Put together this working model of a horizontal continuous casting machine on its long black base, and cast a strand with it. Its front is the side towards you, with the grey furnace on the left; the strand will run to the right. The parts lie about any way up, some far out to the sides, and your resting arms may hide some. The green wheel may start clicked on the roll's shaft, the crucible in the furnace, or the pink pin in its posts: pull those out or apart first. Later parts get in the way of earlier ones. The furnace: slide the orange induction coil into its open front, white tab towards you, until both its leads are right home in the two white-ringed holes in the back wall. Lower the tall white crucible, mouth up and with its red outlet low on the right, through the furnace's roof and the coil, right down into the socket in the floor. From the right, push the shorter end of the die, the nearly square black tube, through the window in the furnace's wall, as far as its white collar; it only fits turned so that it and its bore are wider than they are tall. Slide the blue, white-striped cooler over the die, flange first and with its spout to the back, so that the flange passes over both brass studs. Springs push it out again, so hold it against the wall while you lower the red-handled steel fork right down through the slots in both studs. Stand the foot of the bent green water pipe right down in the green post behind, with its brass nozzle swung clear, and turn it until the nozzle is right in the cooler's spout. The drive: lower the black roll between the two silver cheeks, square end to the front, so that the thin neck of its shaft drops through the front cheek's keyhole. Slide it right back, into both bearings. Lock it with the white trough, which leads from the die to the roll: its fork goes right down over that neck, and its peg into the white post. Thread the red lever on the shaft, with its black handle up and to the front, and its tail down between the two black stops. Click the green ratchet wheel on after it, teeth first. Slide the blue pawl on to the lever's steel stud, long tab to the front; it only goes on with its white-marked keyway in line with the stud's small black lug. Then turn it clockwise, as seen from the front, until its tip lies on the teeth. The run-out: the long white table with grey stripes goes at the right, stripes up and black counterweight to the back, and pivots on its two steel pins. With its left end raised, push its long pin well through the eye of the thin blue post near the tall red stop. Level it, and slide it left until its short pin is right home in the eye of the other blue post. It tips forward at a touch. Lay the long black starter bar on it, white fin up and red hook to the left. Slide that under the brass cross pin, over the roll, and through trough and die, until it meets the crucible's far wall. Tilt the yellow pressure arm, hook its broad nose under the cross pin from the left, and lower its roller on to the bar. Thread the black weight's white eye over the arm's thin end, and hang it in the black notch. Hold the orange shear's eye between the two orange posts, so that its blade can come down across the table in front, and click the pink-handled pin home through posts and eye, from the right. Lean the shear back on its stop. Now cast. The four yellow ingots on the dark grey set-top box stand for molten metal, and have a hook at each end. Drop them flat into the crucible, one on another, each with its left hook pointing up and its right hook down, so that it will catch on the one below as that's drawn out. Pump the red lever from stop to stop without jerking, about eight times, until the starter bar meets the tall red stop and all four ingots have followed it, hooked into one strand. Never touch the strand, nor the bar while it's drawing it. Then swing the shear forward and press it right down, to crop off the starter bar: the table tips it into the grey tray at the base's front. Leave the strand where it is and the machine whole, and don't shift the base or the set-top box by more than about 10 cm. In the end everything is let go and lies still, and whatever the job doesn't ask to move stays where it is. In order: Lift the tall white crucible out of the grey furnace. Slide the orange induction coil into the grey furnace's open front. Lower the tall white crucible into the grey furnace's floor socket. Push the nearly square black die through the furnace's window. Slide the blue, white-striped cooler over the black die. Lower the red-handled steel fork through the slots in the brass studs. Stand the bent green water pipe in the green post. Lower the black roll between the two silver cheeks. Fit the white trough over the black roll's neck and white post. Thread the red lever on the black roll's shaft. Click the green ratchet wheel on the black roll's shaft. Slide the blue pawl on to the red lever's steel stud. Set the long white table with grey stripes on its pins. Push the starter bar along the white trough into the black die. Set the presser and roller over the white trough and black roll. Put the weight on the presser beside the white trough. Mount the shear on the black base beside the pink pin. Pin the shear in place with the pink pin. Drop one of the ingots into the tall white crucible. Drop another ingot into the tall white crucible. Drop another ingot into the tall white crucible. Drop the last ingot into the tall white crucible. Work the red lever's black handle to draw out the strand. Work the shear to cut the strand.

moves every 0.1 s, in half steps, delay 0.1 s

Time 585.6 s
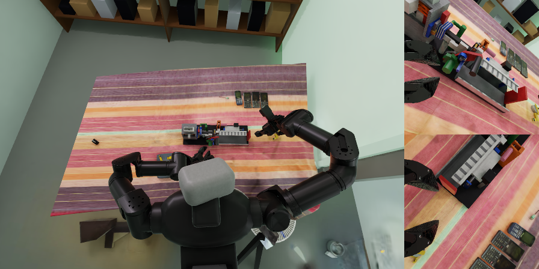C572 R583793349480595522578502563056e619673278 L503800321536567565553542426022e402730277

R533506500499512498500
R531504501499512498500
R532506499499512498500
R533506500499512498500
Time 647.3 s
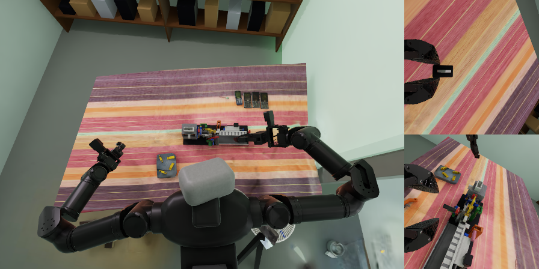C572 R540760327428567519568561541048e629683253 L368795326486583555579476556024e368694219

L531496494502504496490
L532494496503506498490
L532494496503506498490e507512482
L532496496503504498490e507512482
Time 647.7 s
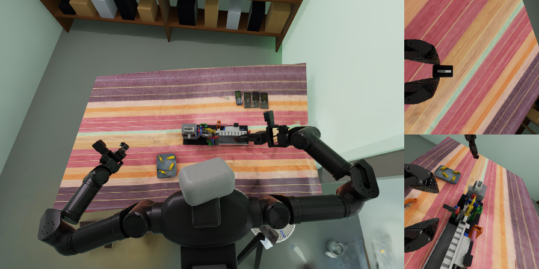C572 R540760327428567519568561541048e629683253 L374794325489582556581474553024e368695216

L533494497505504496490
L533494497505506496490
L532496496503506498490
L531498494502504496490
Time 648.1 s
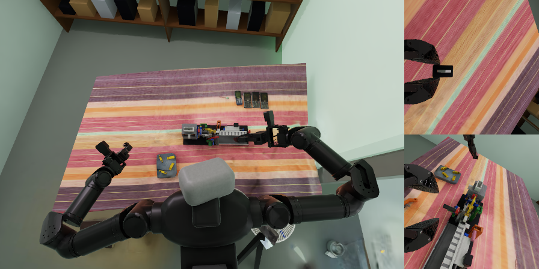C572 R540760327428567519568561541048e629683253 L380793324493580559582471550024e369697214

L532498496502504496490
L533496497503506498490
L535496496505506496490
L532496496505504496490
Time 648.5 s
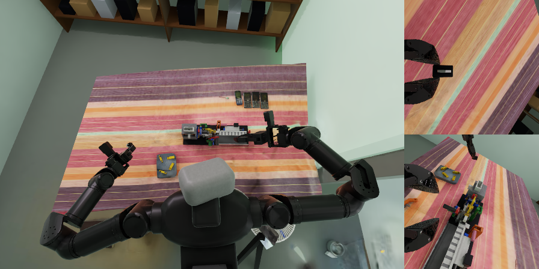C572 R540760327428567519568561541048e629683253 L386793324496579561583469546024e370697213

L532496496502504496490
L535496496502506496490
L533496497503506498490
L532498496503506498490
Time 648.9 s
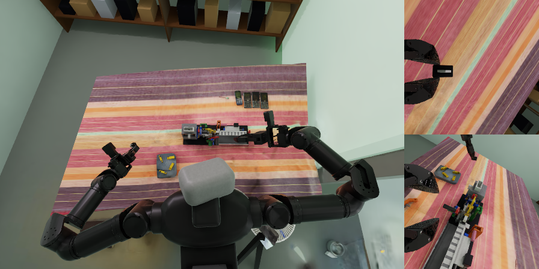C572 R540760327428567519568561541048e629683253 L392792323500578563584466543024e370697212

L533496497502504496490
L533496497502504496490
L534496499503506498490
L534494502503506498490
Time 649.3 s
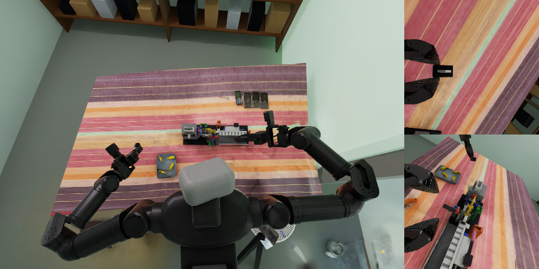C572 R540760327428567519568561541048e629683253 L397791323503577564584464540024e370698211

L536494501502506499490
L534494502502506499490
L536494501503506498490e503510498
L533494500503504498490e504510495
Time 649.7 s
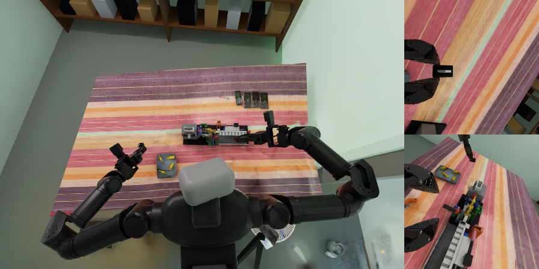C572 R540760327428567519568561541048e629683253 L404791323506576565586463536024e370698212

L534494499502504499490
L533494500502506499490
L534494502502506499490
L533494500501504502490
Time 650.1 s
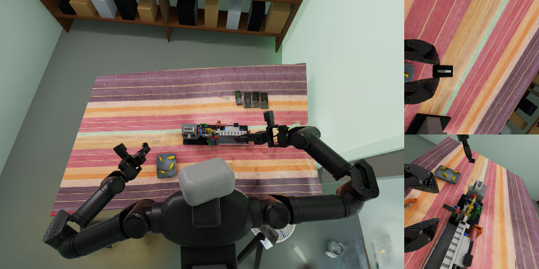C572 R540760327428567519568561541048e629683253 L409790323508575565586462533024e370699213

L536494501501506502490
L537494499502506499490
L533494500502506499490
L534494499
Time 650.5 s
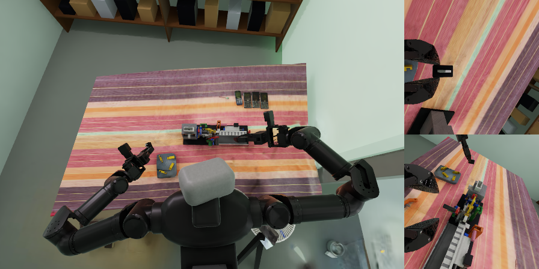C572 R540760327428567519568561541048e629683253 L415789323510575566588462530024e369699216

L533494500501504502490
L536494501500506503490
L536494501500506503490
L536492501498506501490
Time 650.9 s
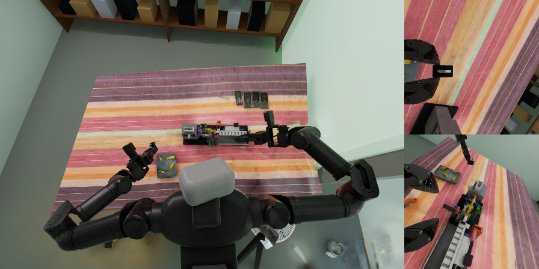C572 R540760327428567519568561541048e629683253 L421788323510575565589464528024e368698220

L536494498498506501490
L534494499500506503490
L536496498500506503490
L536496498e495488546
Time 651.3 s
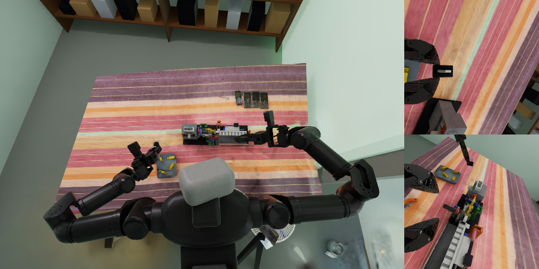C572 R540760327428567519568561541048e629683253 L427787323510576565590466526024e367695228

L535498496497506502490e505524506
L543498497497506502490e513568468
L550494500497506502490e521600439
L550494500497506502490e526620422
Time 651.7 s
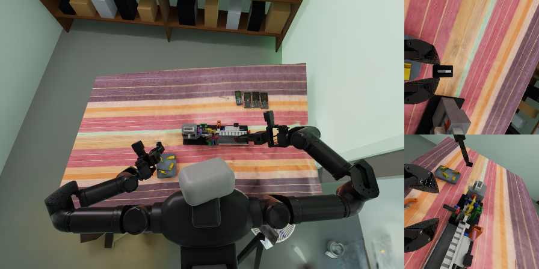C572 R540760327428567519568561541048e629683253 L431787323510577563592469524024e366692238

L554492502497506502490e532636413
L554492502498506504490e539648405
L552490503498506504490e543656402
L550490502498504504490e548660398
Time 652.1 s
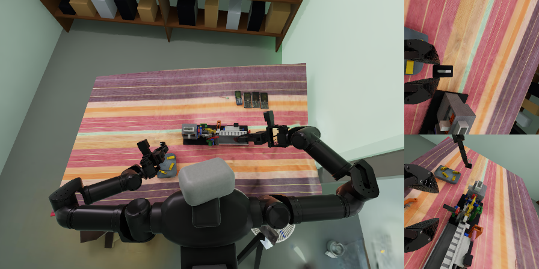C572 R540760327428567519568561541048e629683253 L437786323510578562594472521024e367696241

L546490505498504504490e554662399
L540488507e559658405
L532488509499500506490e560648414
L526488511e559628432
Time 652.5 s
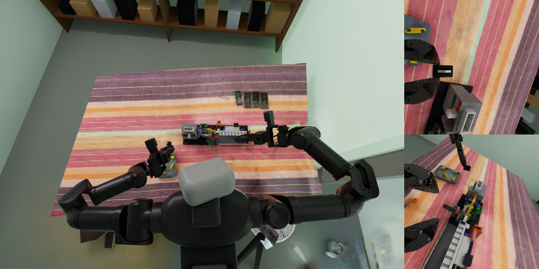C572 R540760327428567519568561541048e629683253 L446786323510579560595475518024e371708239

L528490511501502502490e555604453
L529494508500504503490e553592467
L530494507498504504490e553586474
L530492507e551576484
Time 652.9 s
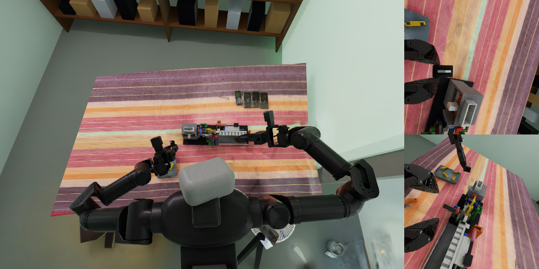C572 R540760327428567519568561541048e629683253 L451784324508580559596478516024e377721236

L530492510498502501490e545564493
L530494510500504503490e541552504
L531494511498504501490
L530492510500504503490
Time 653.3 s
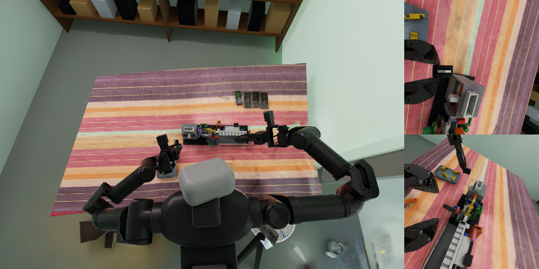C572 R540760327428567519568561541048e629683253 L457783325507581558597481514024e384732237

L530494510498504504490
L533494507
L533494507500504503490
L532496506498506504490
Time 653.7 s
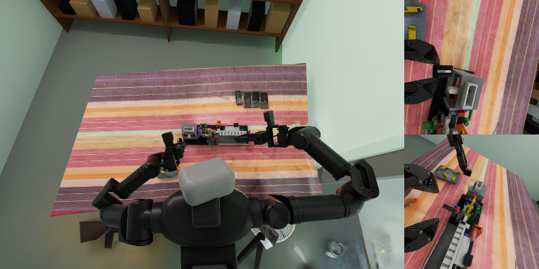C572 R540760327428567519568561541048e629683253 L462782327506582557598484513024e390737242

L532496509498506504490
L530494510
L532494509497504502490
L532496509498506504490e520504540
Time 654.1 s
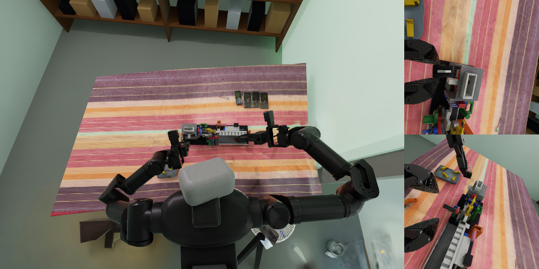C572 R540760327428567519568561541048e629683253 L468782328505583555599487510024e395740248

L533494510500506503490e516500541
L530496507498504504490
L532496509498504504490
L532494509498506504490
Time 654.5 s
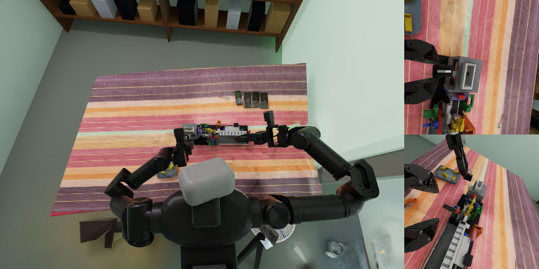C572 R540760327428567519568561541048e629683253 L473781330504584554599490508024e399741255

L532494509498506504490
L526496511499506506490
L526498508499506506490
L526496508498504504490e499452568
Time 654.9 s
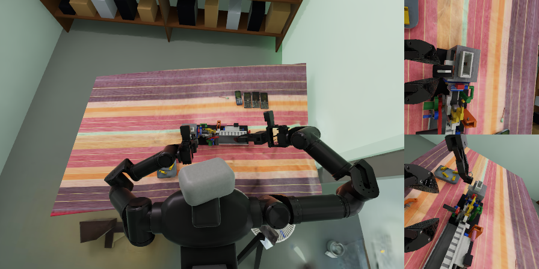C572 R540760327428567519568561541048e629683253 L480780332504585553600492505024e399736266

L526496511499504506490e505450569
L524496512500506507490
L529496508498506507490
L529494508498504504490e520464550
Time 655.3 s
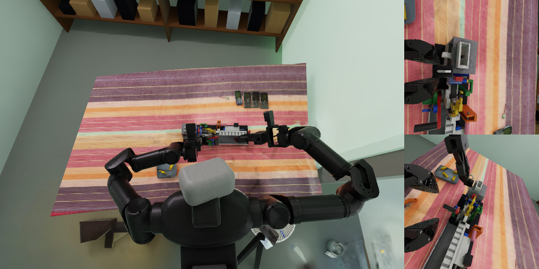C572 R540760327428567519568561541048e629683253 L485779334503586552600496502024e401728278

L525500513499504506490
L526512511498506504490
L526514511
L524514509498504504490
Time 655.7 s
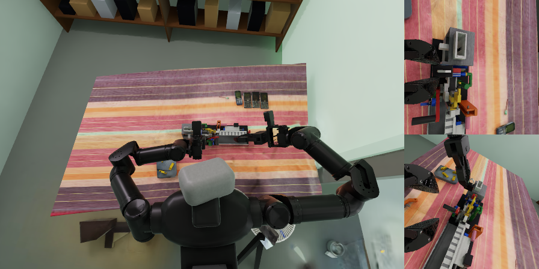C572 R540760327428567519568561541048e629683253 L490780336501586551600498500024e406723286

L524514509e525480529
L519510508500502503490e517474529
L507512510
L503516510
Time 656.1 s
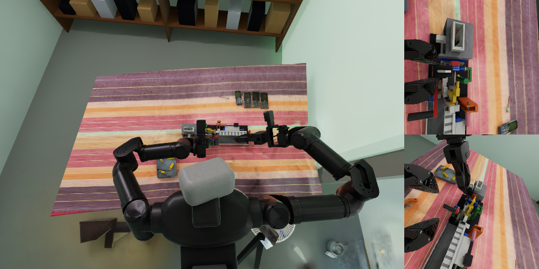C572 R540760327428567519568561541048e629683253 L494782338501587550600500498024e409721290

L500516510
L500514510e501482512
L500512507e502478516
L499510508
